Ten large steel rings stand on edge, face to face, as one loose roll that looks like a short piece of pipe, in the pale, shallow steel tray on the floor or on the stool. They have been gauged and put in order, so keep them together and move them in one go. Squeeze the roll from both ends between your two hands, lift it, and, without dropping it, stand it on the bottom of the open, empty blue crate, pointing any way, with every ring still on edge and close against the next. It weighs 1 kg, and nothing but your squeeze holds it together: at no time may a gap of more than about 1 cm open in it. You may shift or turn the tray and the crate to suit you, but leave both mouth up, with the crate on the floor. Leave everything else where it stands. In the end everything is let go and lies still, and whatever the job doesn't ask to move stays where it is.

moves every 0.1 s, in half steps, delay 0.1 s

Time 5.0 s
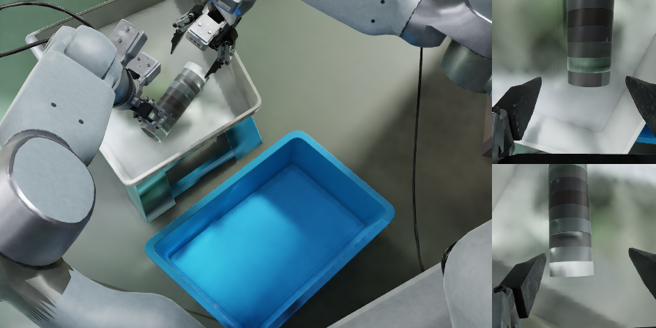C573 R471763379454583469418475552075e584698354 L454762355509598515583501444074e450627276

R510568507 L515574492e507538530
R502540501 L500548496
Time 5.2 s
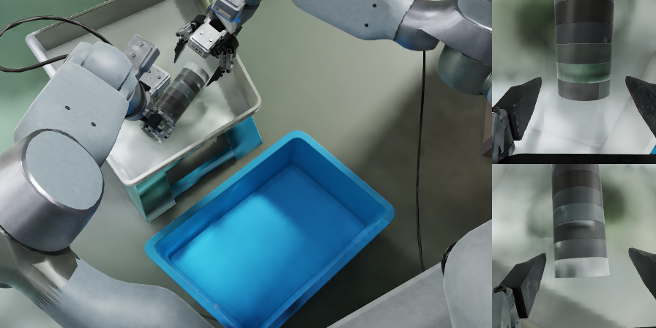C573 R472771379455583468418476553075e582698354 L456769354508599515583501444074e451631279

R501528498 L498534495
R502514501 L501520498
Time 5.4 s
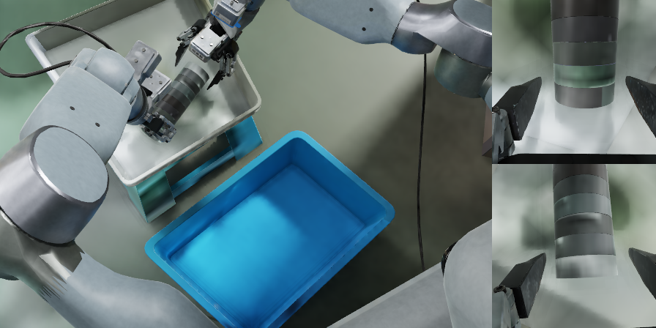C573 R472774379455583468418477553075e581699353 L456773354508599515583501444074e451633281

R502506501e496492503 L503514499
Re496490503 L503508499
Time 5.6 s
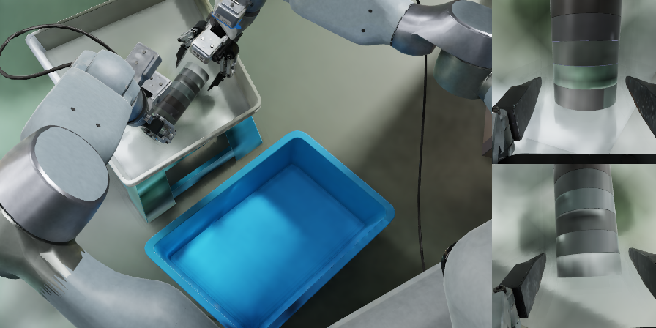C573 R472775379455583468418477553075e581699353 L456774354508599515583502444074e451634281

L503508499
L504508497
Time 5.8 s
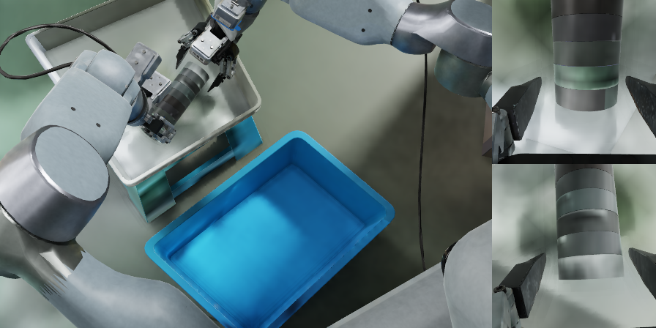C573 R472776379456584468418477553075e581698353 L456774354508599515583502444074e451634281

L504508497
L503506499
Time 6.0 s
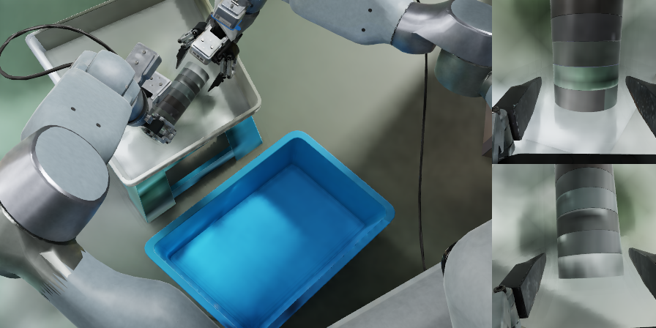C573 R472776379456584468418477553075e581698353 L456774354508599515583501444074e451634281

L501504498
hold
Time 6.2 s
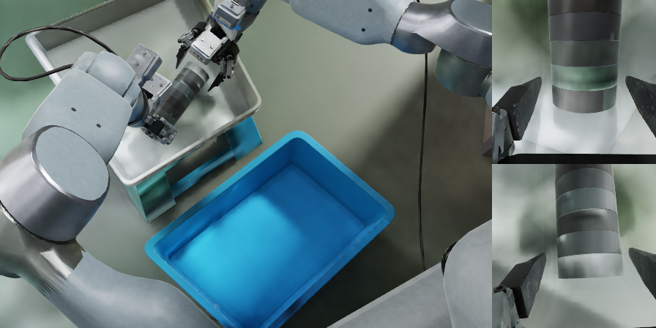C573 R472776379456584468418477553075e581698353 L456775354508599514583501444074e451634281

hold
hold
R500500500500500500460 L500500500500500500460
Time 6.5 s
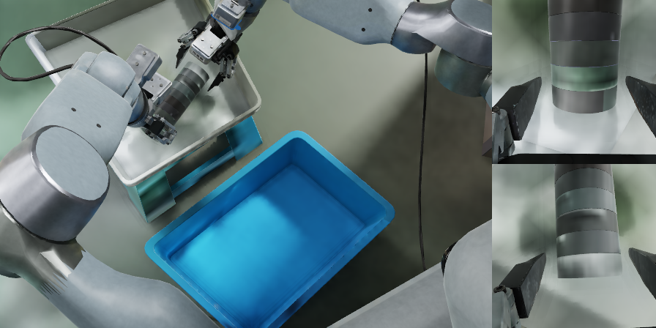C573 R472776379455584468418477553075e581698353 L456775354509599514583501444074e451634281

R500500500500500500460 L500500500500500500460
R500500500500500500460 L500500500500500500460
